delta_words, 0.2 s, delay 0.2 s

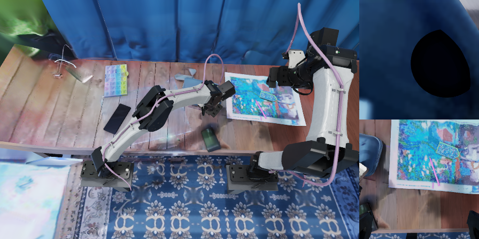R 385 543 451, 2 89 45, 100 0 -3, 90. L 163 819 500, 8 94 32, 76 14 -63, 0. Camera 854, 2 88 47, 100 -2 0

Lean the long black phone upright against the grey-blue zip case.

R right 0 L left 5 up 15 near 14 cw 1
